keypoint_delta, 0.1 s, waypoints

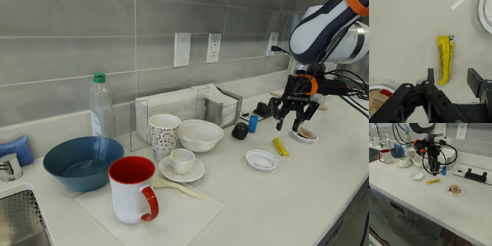R 350 314 660, 1 100 0, -100 1 -1, 45. Camera 395, 3 44 90, 100 -8 0

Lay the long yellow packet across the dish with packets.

R502509504502500498493499502
